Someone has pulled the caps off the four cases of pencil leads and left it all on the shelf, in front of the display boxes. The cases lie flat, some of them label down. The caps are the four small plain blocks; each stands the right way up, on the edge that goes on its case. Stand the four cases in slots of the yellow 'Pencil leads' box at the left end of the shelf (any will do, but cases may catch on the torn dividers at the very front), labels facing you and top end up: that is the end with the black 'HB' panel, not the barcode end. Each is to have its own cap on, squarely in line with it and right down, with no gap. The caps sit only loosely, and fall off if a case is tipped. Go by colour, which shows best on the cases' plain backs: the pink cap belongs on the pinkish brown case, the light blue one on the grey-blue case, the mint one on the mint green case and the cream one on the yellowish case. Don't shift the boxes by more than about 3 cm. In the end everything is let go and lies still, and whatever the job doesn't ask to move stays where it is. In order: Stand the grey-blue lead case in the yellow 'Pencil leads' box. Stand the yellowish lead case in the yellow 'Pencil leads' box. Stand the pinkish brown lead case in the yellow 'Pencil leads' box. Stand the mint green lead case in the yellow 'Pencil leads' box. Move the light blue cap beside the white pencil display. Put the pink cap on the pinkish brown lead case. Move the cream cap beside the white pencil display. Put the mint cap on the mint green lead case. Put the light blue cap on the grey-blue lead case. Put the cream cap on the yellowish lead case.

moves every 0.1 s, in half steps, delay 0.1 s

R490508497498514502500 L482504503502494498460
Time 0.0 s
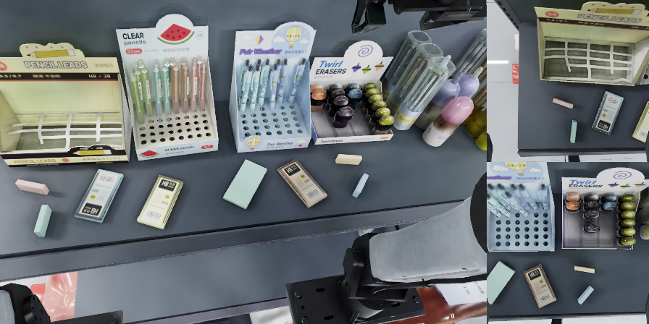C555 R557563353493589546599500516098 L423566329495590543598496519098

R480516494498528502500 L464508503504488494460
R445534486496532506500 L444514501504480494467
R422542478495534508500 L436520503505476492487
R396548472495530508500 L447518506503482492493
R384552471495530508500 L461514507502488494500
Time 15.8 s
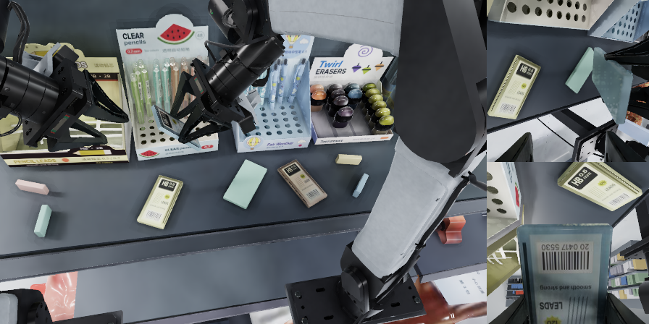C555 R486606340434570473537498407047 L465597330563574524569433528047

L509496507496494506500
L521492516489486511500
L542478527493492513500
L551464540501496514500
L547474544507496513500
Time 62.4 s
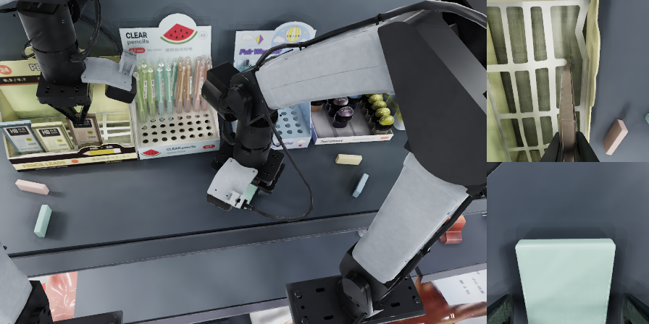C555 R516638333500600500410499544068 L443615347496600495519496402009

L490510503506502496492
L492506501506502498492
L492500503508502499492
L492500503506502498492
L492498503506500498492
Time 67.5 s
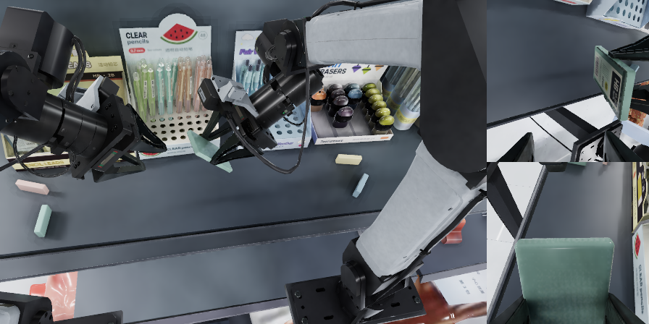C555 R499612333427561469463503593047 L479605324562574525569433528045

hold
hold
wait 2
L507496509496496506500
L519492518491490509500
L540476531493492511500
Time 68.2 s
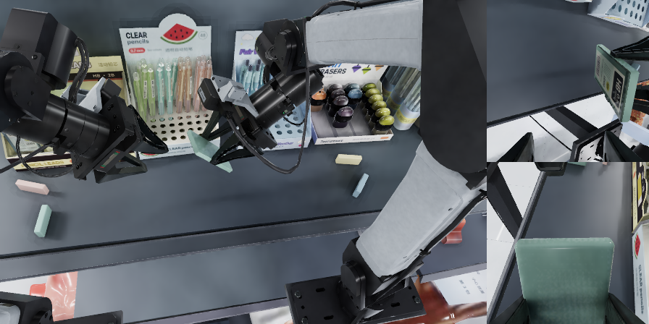C555 R499612333427561470463502593047 L480606323562575522569434529045

L552454546501494512500
L550460548505496510500
L541478541505496508500
L528504530503494508500
L522516528504494506500
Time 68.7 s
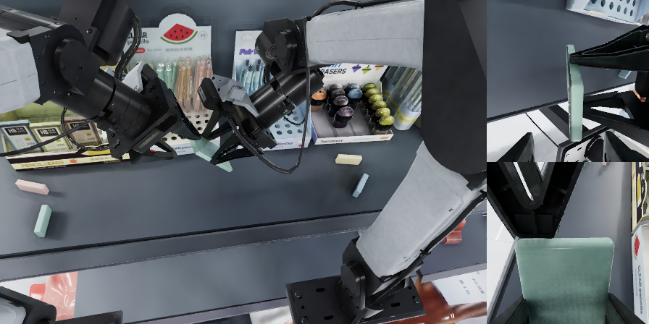C555 R499611333427561470463502593047 L491603328560578518573438529045

L518514526506494504495
L514516523508496503495
L505512516506496502500
L499508512504496504500
L497502512504496504500
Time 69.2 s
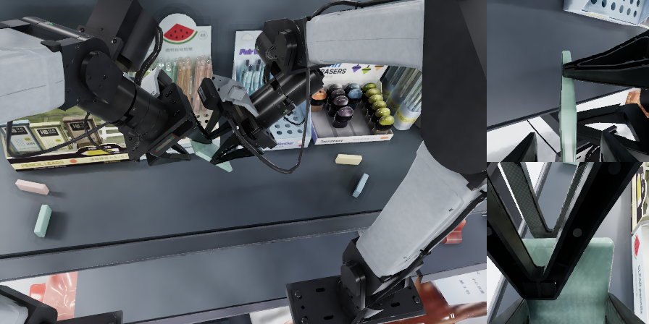C555 R499611333427561470463502593047 L495606330559578519573438529041

L495500512504496504500
L495500512504496504500
L495500510504496504500
L497500510504498504500
L498498506
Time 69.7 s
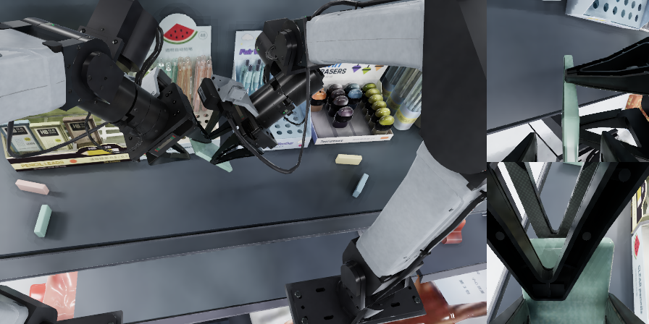C555 R499611333427561470463502593047 L495606330558579520573439530041

L500498506
L500496504
L502494504
L502494502
L502494502
L502494502
L502494502
L502496502
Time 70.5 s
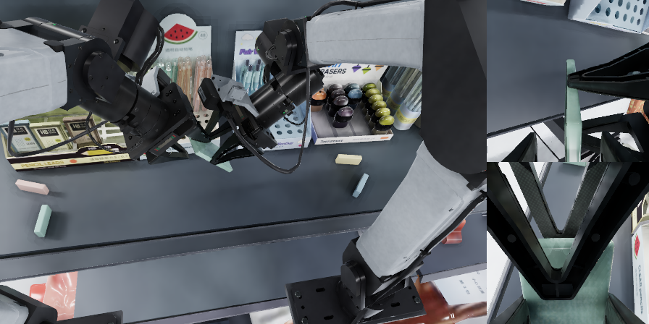C555 R499611333427561470463502593047 L494606331557580521574440530041

hold
hold
hold
hold
L500500498500500500477
L500500498500500500477
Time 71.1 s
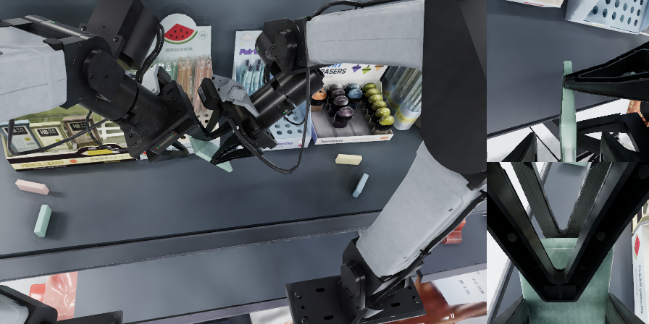C555 R499611333427561470463502593047 L494606331557579521574439529036

L500500498500500500470
L500502500500500500481
L500500500500500498492
L500500500500500498492
L500500500500500498492
R500500500500500500522
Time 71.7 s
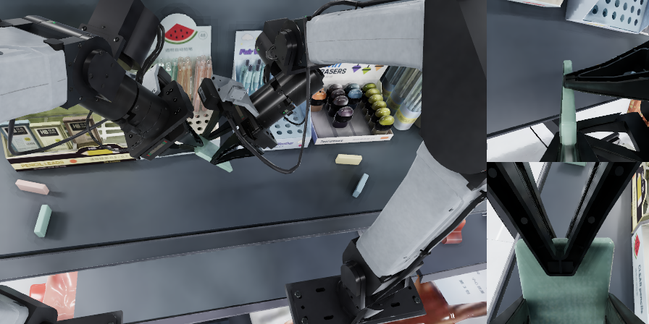C555 R499611333427562470463502593047 L494606331557579521574439529009

R500500500500500500522
R500500500500500500515
hold
L500502496
L500502496
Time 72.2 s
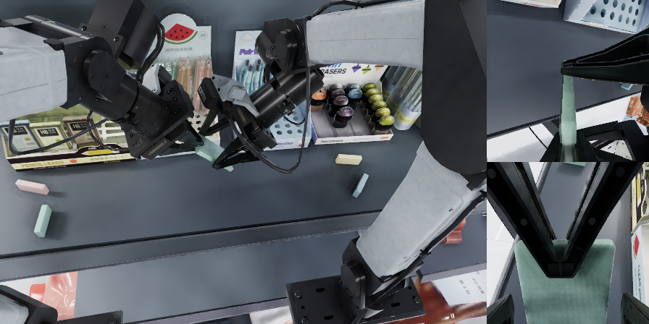C555 R499611333427562470463502593067 L495606332557579521574439529009

L498504496
L498504496
R520496504493504491500 L469502487492488505492
R542492507487510483500 L441498481485478509492
R571494510471532466500 L409488487464444519492
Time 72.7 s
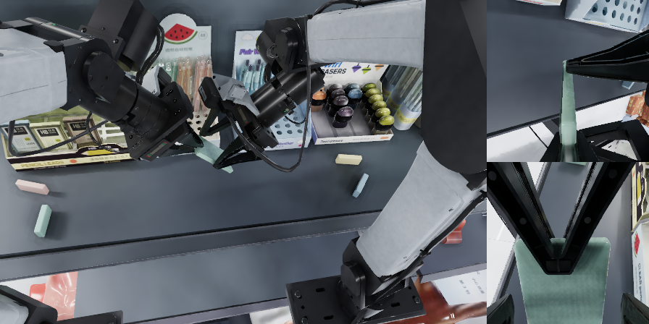C555 R500611334428562470465504593067 L494606331557579521573439530009

R594504504456548450500 L390482491445414530492
R607516493443566439500 L393474503437392539492
R611522489437578433500 L397468512436380543492
R611526487437586433463 L399478508440374547492
R612530485439592431463 L398482502444370550492
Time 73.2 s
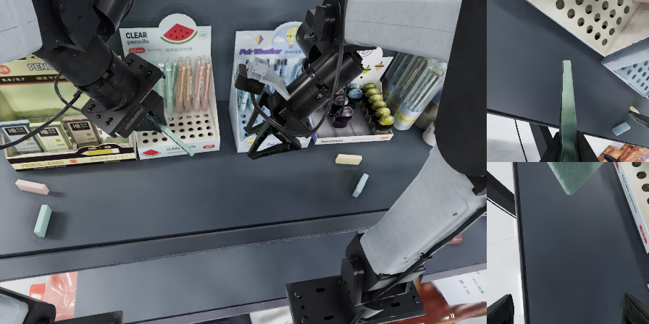C555 R518610337439576477504532595059 L479599335534591522553462576009

R614534485443600433480 L402482498454376550492
R614536483445604433500 L408478499462384549492
R616538481451608438500 L418484499470408544492
R616538483455610438500 L428490502477430538492
R614538483462614443500 L433506509481452531492
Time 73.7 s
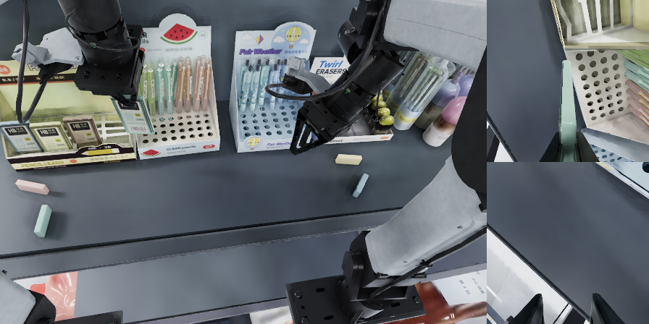C555 R538614338459590486570541559031 L467595342502599514500486599009

R614536485468616443500 L435520515484466523492
R611536489478614448500 L441524513486478519492
R609534497486612451500 L451520510489484515492
R600532500493602457500 L465508505493490513492
R592530501499592462500 L476500500495492512492
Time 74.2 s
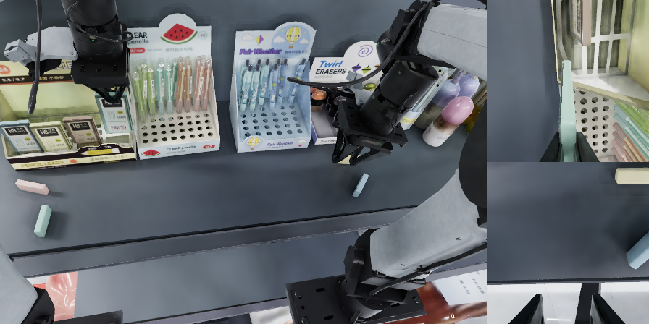C555 R558618336481598492598519491031 L460599346493600507484492598009

R576528502501576468500 L480496498495494510492
R562524503502562474500 L480496496495494510492
R546522504504544480500 L480498496495494510492
R534518503503530484500 L480498494493494509492
R522516502503518488500 L481500492493496509492
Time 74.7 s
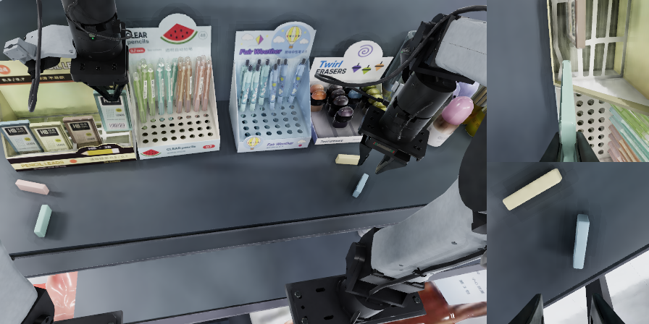C555 R570621336493600497587505451031 L459599348492599507484491598009

R516512501501510492500 L487500491493496507492
R512512501500506494500 L491500489496498506492
R510512499500504494500 L497500492
R508512499500502494500 L498500496
R508512499
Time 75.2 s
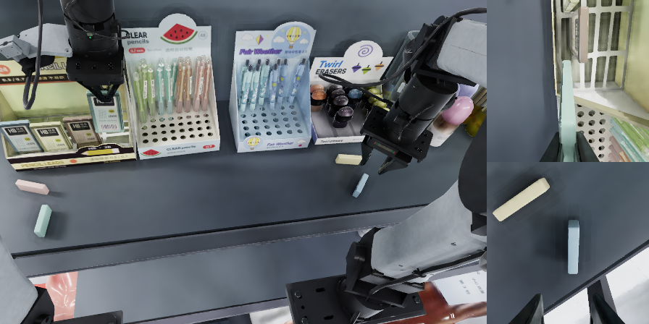C555 R571621337495600499585503447031 L457599347488599505482493598009

R506510500
R506506502
R504504502
hold
hold
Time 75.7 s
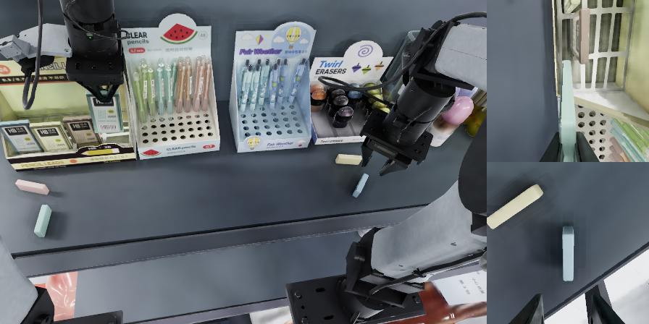C555 R572622337497600499584502446031 L457599347488599504482493598009

hold
hold
R500518502 L502510506
R502534506502502500500 L503522510500500496492
R502552506 L503534514
R502562506 L501544516496500496492
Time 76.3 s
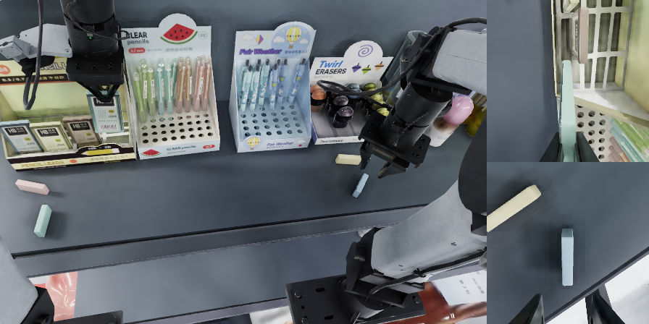C555 R572625336498600499584502446031 L457600347488599505482493598009

R501558508 L501546516
R503552510502502500500 L501544516496498496492
R503540510 L503536510496500498492
R501534508500502500500 L505530508494500498492
R502522506 L504528506494500498492
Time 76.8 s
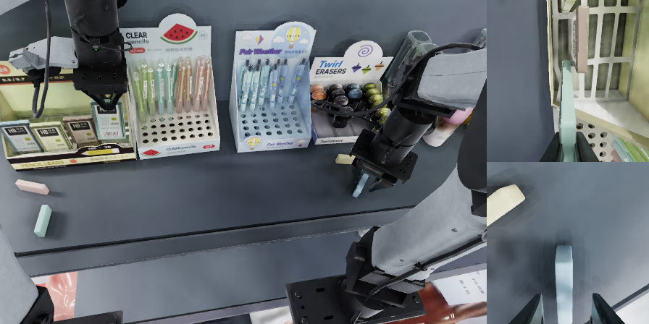C555 R572635336497600499584501446031 L456606348488599502481495598009

R502512506 L504526504494500498492
R500506504 L508518505
R500506500 L512514503
R500506500 L514512503
R500506498 L518512505498502496492
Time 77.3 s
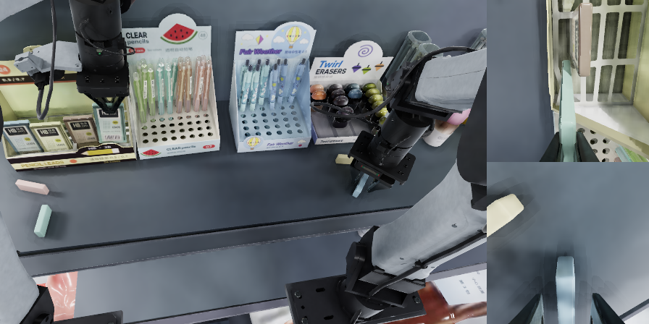C555 R572637336498600499584502445031 L456608349487599500481498598009

R498504498 L514510505
L514510505
L514506505
L514506505
L514506505
L514506505
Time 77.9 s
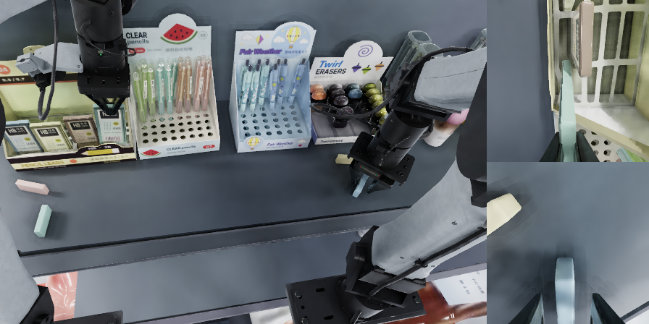C555 R572637336497600498583501445031 L457609349487599499481498598009

L512504505
L508502505
L504502504
L504500504
L502498504
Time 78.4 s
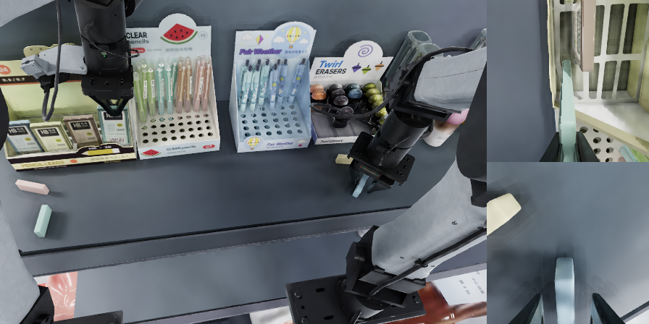C555 R572637336497600498583501445031 L458609349489599499481499598009

L502498504
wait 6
L506500504
L511500511502498500492
L511504509
L506508502
L502510502
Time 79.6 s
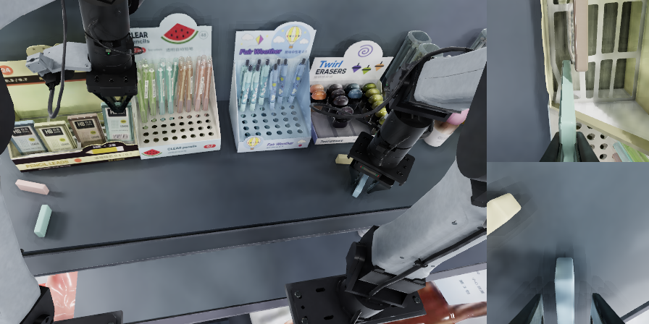C555 R572637336497600498583501445031 L459609351489599500480498598009

L498512502500500498492
L496518504502500494492
L492524503503502490492
L488530497503502488492
L483526491503502486492
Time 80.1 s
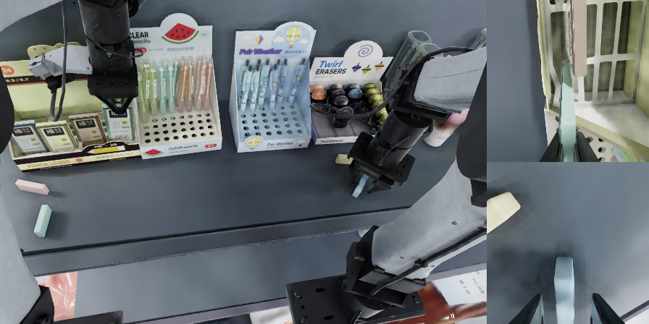C555 R572637336497600498583501445031 L459612352490600501480497598009

L483518487503502486492
L481506486505502488492
L485500487507502493492
L487502485
L489502485502502498492
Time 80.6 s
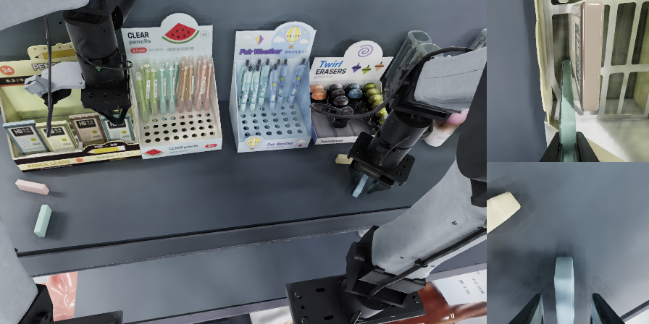C555 R572637336497600498583501445031 L457617351498600501479499598009

L487502485
L487500487
L487498487
L489500487
L489500487
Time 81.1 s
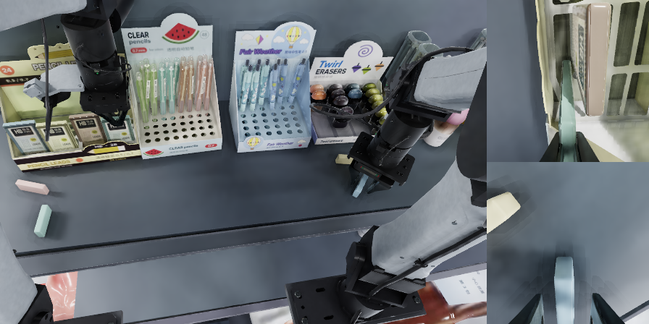C555 R572637336497600498583501445031 L457617350499600502479498598009

L489500487
L489500487
L489500489
L491500489496500504492
L493500491496500504492
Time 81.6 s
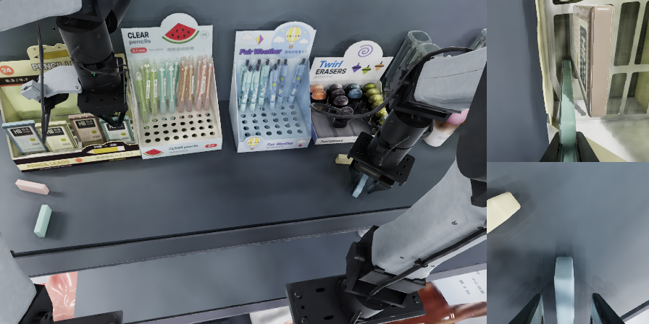C555 R572637336497600498583501445031 L457617350501600503480497598009

L493500491496500504492
L493500491496498504492
L493500491496498504492
L495500494
hold
hold
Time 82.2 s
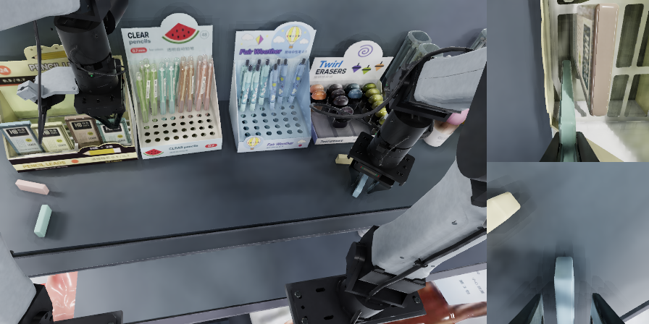C555 R572637336497600498583501445031 L456617348499600501480499598009

hold
L504500504
L504500504
L504500504
L504500504
L504500504
L504500504
L504500504
R500500500500500500486 L502500504500502500514
R500500500500498500486 L502500504
R500500500500498500482 L502498504
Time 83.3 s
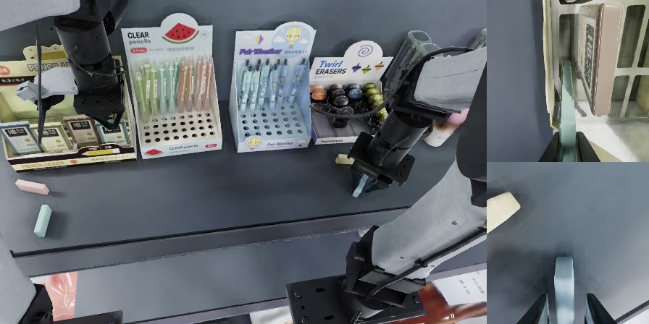C555 R572637336497600498583501445021 L455617348499600501479499598015

R502500500500500500489 L502498504500500498492
R498480494498506502500 L502500502500500498509
R497460488494512502500 L502502500500500498512
R476430496498524502500 L504498498498502498509
R459408507504534498500 L502494496
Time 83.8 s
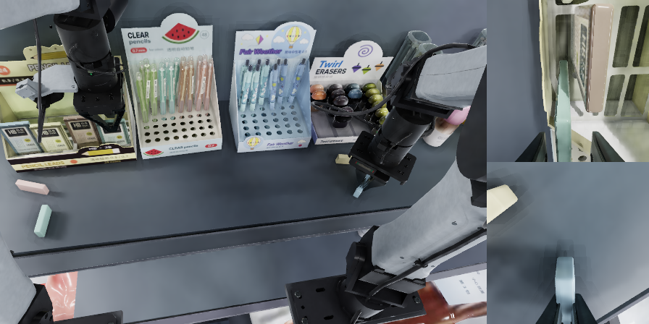C555 R572635335497600496582500442009 L455617349498600501479498598029

R410428501506532498500 L502472496498510500500
R370460490502530500500 L504452496498520498500
R347490476496528502500 L475446484500534498500
R349502476494532502500 L447454466500546500500
R353504480496534502500 L405480432498548500500
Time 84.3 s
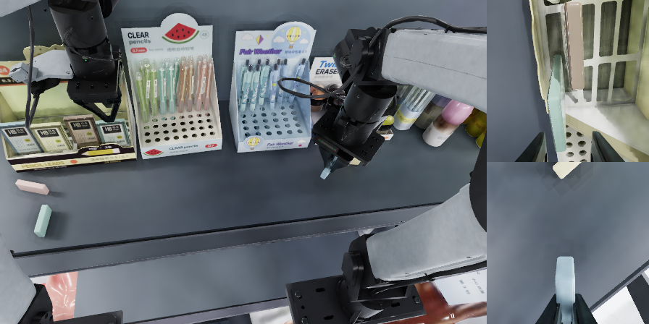C555 R550625337498600500577502436009 L454611349498600502489498599029

R353504486498534502500 L377496412500548500500
R350502494500532502500 L377522408500542500500
R346500500502532502500 L390540425502540500500
R343500501502530502500 L416548449506534498500
R343500501502528502500 L431548464508526501500
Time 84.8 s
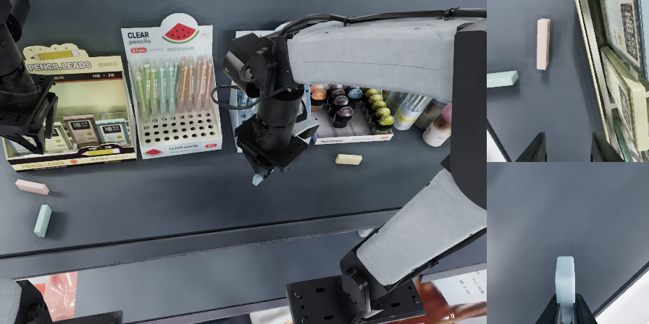C555 R519626333499600497572498430009 L431615332500600496507504600029

R350502498502524502500 L451532482512520501500
R356502496502522502500 L466520493512514501500
R376504496502516502500 L480504504514510503500
R392506495500512502500 L489498507512506503500
R432520495498510500500 L496496506510504503500
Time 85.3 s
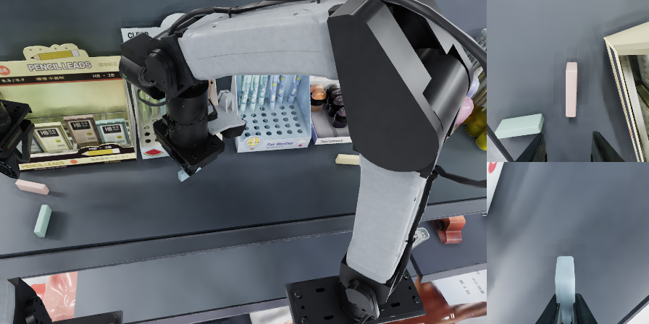C555 R488626333497600500566502425009 L423621327500600495515505599029

R460534493498508498500 L496496504510502503500
R489544491496506496500 L496496502510502503500
R495548494 L498496502510500501500
R498542496 L498494502508500501500
R501536492 L498498504
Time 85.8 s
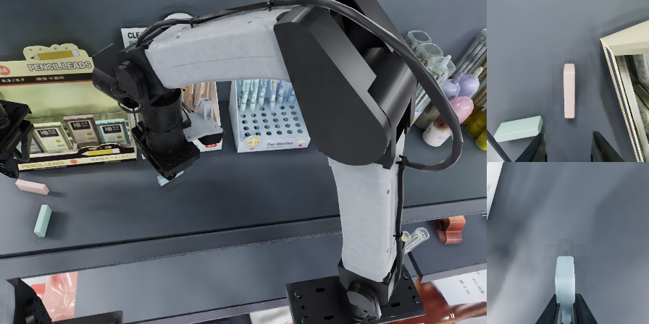C555 R481631333497600499564501423009 L423621327499600498517502599029

R500530494
R500526494
R503522492
R505520490
R505518490
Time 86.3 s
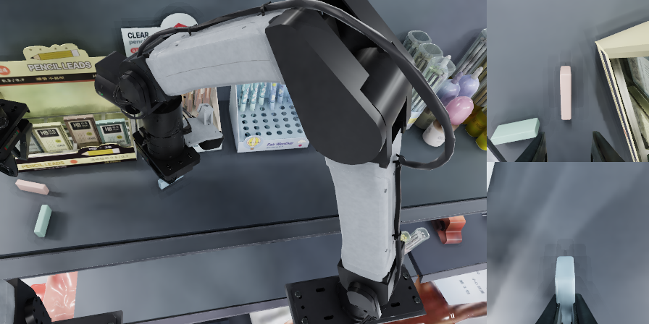C555 R481634334497600500563502423009 L422621327499600500517500599029

R505518490
R505516490
R505516490
R505514492
R500508494
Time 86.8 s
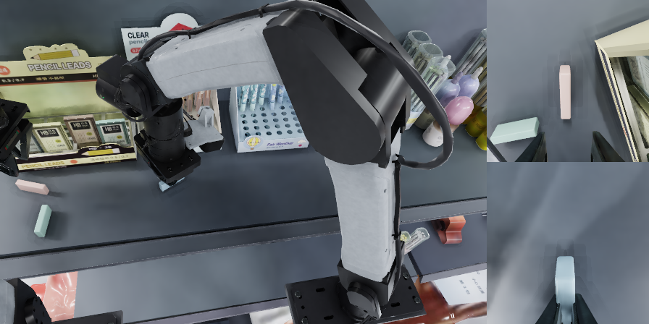C555 R481635333497600499563501423009 L423621327500600500517500599029

R500504498
hold
hold
R500502498500500500504 L498516504
R500500498 L498534506502500502500
R500500498500500500507 L498554506
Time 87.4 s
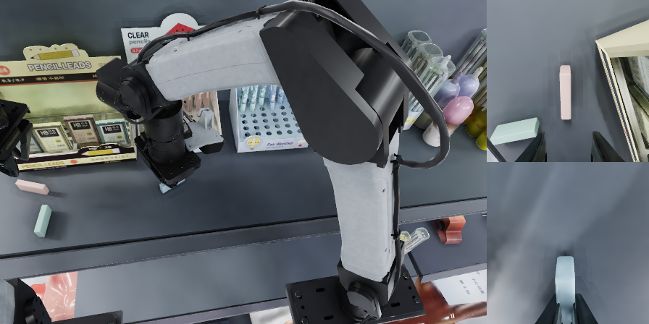C555 R481636333498600499563501423010 L423622327500600500517500599029

L498566504
R500498500500500498516 L495562508
R500494502500500500514 L495558512500500502500
R500494502500500500508 L495546512
R500492502 L495540510
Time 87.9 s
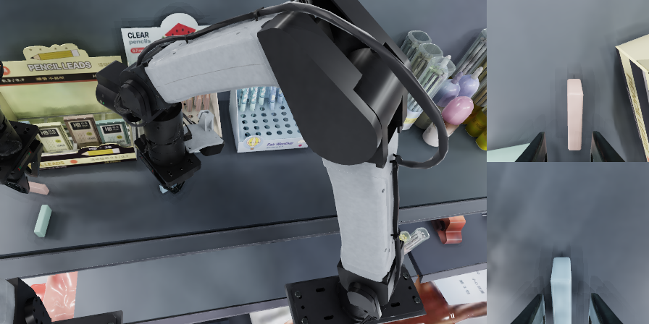C555 R481636332498600499563500423029 L423632326500600500517500599029

R498494502 L496528506
R498494502 L496520506
R498492502 L496514506
R498494504 L498512504
R498494504 L498512502
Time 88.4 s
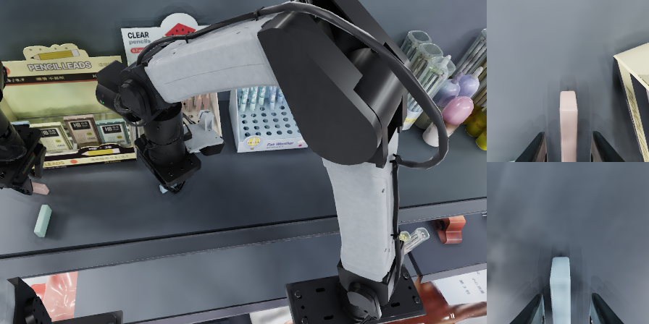C555 R481636332498600499563500423030 L423634327499600502517498599029

R500496502 L498512500
L498510500
L498504502
hold
hold
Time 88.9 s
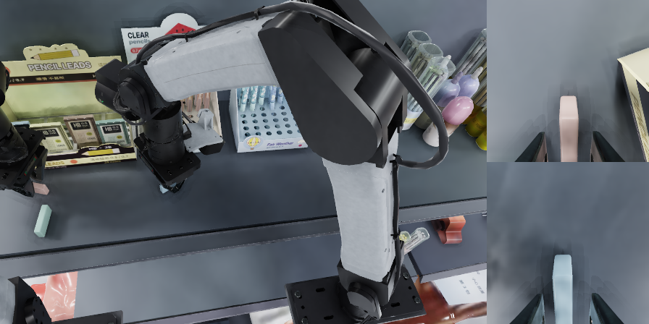C555 R481636332498600499563500423030 L423636326500600500517500599029

hold
hold
R502480500500492500500 L500498502500502500486
R504460498498482498500 L500498502500502498486
R518442505500466500500 L500498502500500498482
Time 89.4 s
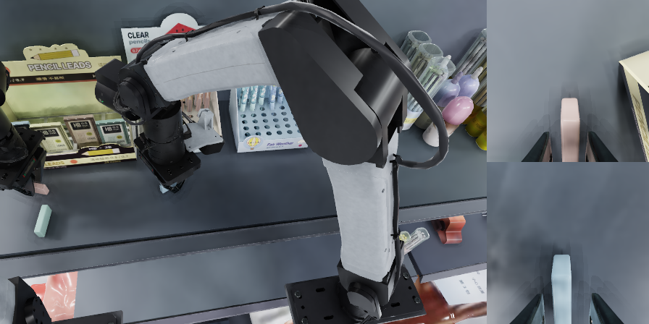C555 R481635332499600498564499423030 L422636326499600500517500599020

R529432512502452502500 L500498502500500500490
R573446518504416504500 L502476494496496498500
R604460524504384504500 L507454485492492495500
R634480525502366500500 L515410493494476498500
R641492523502358500500 L524376500498458498500
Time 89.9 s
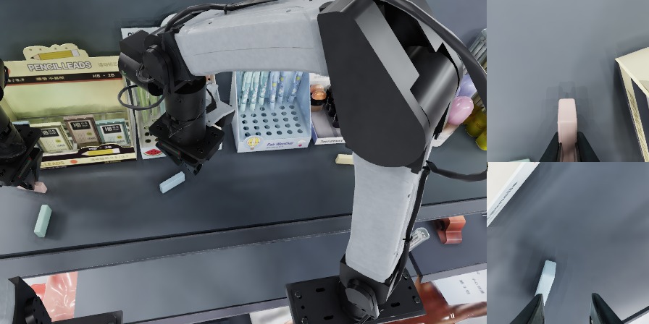C555 R492626336498600499589501454030 L422633327500600498515502599009

R637496523502356500500 L558364525502448500500
R635494523502354502500 L591372541502446500500
R632492525504352504500 L609396543498452496500
R634494525504350504500 L605414539494456496500
R639496523504348504500 L577446536492464495500
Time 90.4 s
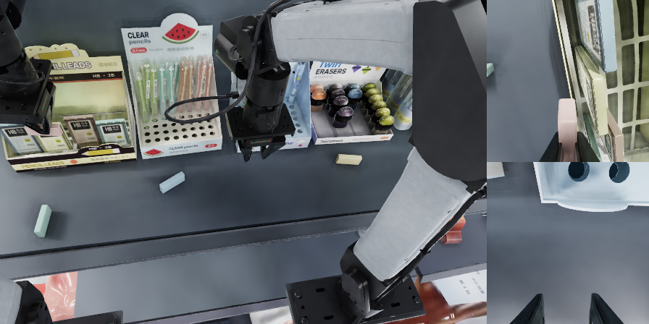C555 R520624342499600497596501527030 L435608340498600506494494600009

R643496524504346502500 L557468539492474495500
R647496524504350502500 L525496532490480497500
R651496524502354502500 L504514528492486497500
R645496522502366502500 L493526511492490497500
R637496519502378502500 L488528501494492498500
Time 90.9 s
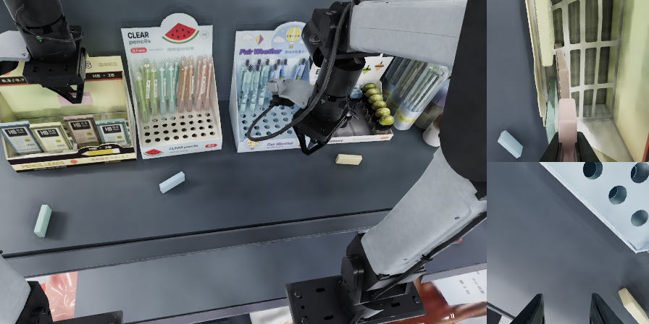C555 R548623347500600498557502582030 L444605350498600504484495599009

R611496519502400502500 L490520497498494498500
R583496521502420502500 L494522496498494498500
R549502514500442502500 L499518492496496498500
R530504506498460502500 L500512494
R514504501498474502500 L500510494
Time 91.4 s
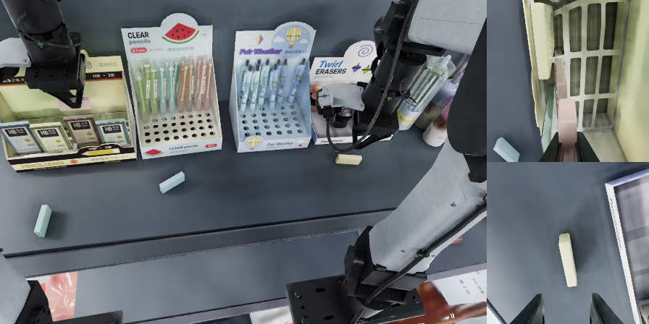C555 R568622351500600499515501599030 L442607350498600503482496598009

R506504500498484502500 L500510494
R502504498498490502500 L500510494
R500504498498494502500 L501510492
R500504498 L501508492
R500504498 L500506494
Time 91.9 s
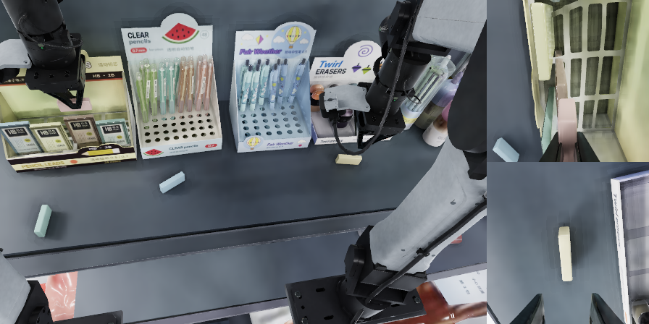C555 R569622351500600499507501600030 L442608350498600503481497598009

R500504498
hold
hold
hold
hold
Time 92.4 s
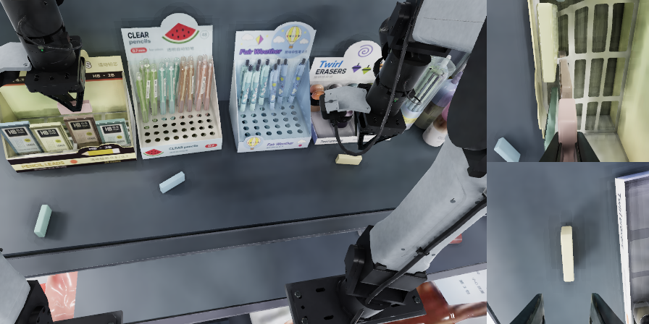C555 R570623351500600498505502600030 L442608349499600502480498598009

L500506500
L498512500496500502500
L498516502
L498516504
L502510502
L504506500
L504506498
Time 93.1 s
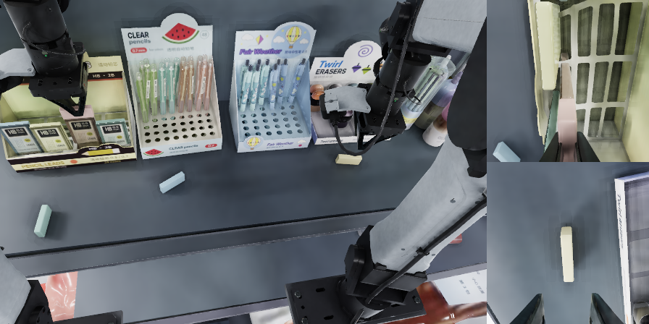C555 R570623351500600498505502600030 L443611349499600500480500598009

L504506496
L504502498
L504502498
L504500498
L504500498
L504500498
L504500498
hold
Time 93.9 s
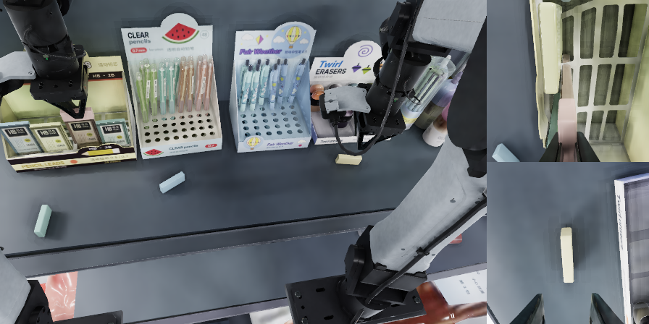C555 R569623351499600498505502600030 L442612349499600500479500598009

hold
hold
hold
hold
hold
